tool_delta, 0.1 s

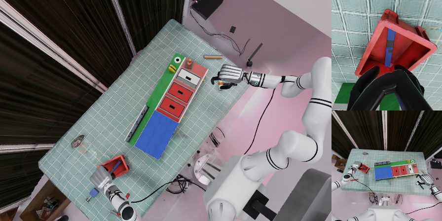R 252 960 274, -44 76 -48, -87 -25 42, 36, tips -23 90 123, -43 118 151, -31 77 82, -45 76 74, -65 69 67. L -302 1047 -162, 28 92 29, -81 6 59, 24, tips 18 96 116, 46 115 143, 39 79 96, 49 70 65, 58 73 48. Camera 1123, -1 99 15, 100 1 0

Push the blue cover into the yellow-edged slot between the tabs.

R507502509498505509507t500500500i500500500 L489499484502498498544t503496506i500510503r500500500
